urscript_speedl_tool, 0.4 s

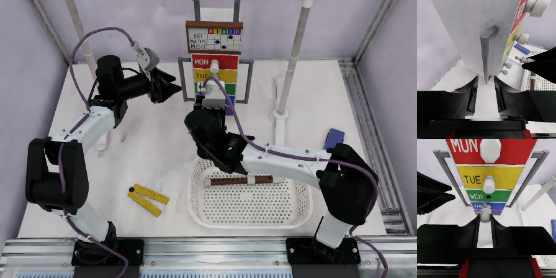R -7 706 527, 3 16 99, 100 1 -3, 23. L -115 700 611, 87 11 48, 48 0 -88, 37. Camera 944, -2 86 51, 100 2 0

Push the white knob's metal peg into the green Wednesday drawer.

speedl(in_tool([0.005, 0.002, 0.015, -0.03, -0.01, 0.02]), a=5) # right
rq_move(255) # right
speedl(in_tool([-0.001, -0.001, 0.000, 0.00, 0.00, 0.00]), a=5) # left
rq_move(147) # left
